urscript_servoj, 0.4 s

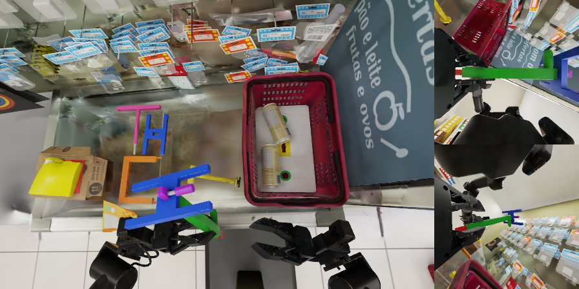R joints 30 -28 19 -108 -53 -7 70, 202 -24 272, 23 88 42, 84 4 -54, 46. L joints 35 48 -10 -114 54 -12 -61, 221 94 264, 20 -97 17, -90 -11 41, 29. Camera 296 -6 882, 24 12 -96, -1 -99 -13
servoj([0.5278, -0.4935, 0.3237, -1.8805, -0.9270, -0.1279, 1.2143]) # right
rq_move(140) # right
servoj([0.6054, 0.8419, -0.1731, -1.9905, 0.9406, -0.2167, -1.0656]) # left
rq_move(184) # left

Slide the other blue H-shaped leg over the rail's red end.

servoj([0.6613, -0.7007, 0.2264, -2.0533, -1.2622, 0.1920, 1.0746]) # right
rq_move(138) # right
servoj([0.4472, 0.9304, -0.0120, -2.0334, 0.7925, -0.2885, -1.0861]) # left
rq_move(255) # left
